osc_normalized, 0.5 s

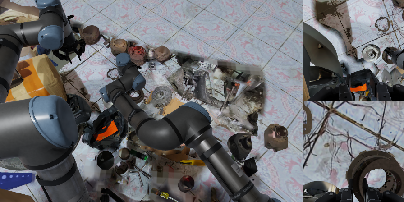R 767 160 41, 0 0 -100, -17 -99 0, 20. L 692 358 427, -1 -1 -100, 48 -88 0, 38. Camera 74 -32 1254, 46 3 -89, 7 -100 0

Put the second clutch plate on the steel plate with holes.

[-0.001, 0.001, -0.074, 0.000, 0.000, 0.000, 0.91, 0.000, 0.000, 0.000, 0.000, 0.000, 0.000, 0.14]
